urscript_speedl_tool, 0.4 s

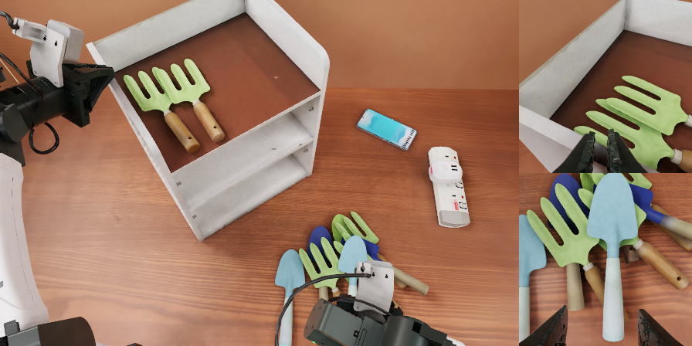R 150 720 132, 5 84 53, 99 2 -14, 42. L -257 448 428, 50 39 78, 84 1 -54, 7. Camera 861, -3 87 49, 100 3 0

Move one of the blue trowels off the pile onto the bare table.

speedl(in_tool([-0.060, -0.008, 0.108, 0.02, 0.01, -0.02]), a=5) # right
rq_move(150) # right
speedl(in_tool([0.000, 0.000, 0.000, 0.00, 0.00, 0.00]), a=5) # left
rq_move(238) # left
